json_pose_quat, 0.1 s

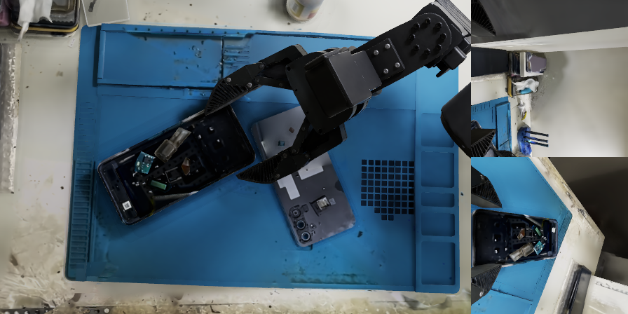R 403 -29 29, -32 73 -60, 89 45 7, 73. L 261 226 209, 95 -13 -27, -13 -99 3, 108. Camera 305 -1 709, 11 -6 -99, -1 -100 6
{"right": {"position": [0.403, -0.029, 0.029], "rotation": [0.364, -0.455, -0.770, -0.260], "gripper": 0.073}, "left": {"position": [0.261, 0.226, 0.209], "rotation": [0.049, 0.796, -0.042, 0.601], "gripper": 0.108}}

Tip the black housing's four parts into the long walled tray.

{"right": {"position": [0.432, -0.032, 0.034], "rotation": [0.339, -0.469, -0.765, -0.282], "gripper": 0.050}}
